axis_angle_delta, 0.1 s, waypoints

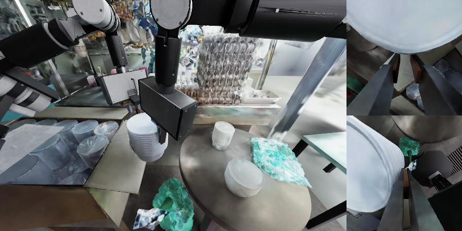R 379 31 197, 11 10 -99, -71 -68 -15, 0. L 488 135 197, -11 -11 -99, -69 72 0, 17. Base. Camera 128 -2 450, 83 0 -55, 0 -100 0

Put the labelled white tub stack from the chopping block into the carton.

right position: 0.0 0.0 0.0; rotation: 0.32 0.83 0.46 0.2
left position: 0.1 0.0 -0.1; rotation: -0.04 -0.05 1.00 0.2; gripper: 1.6
base: 0.1 1.0 0.0
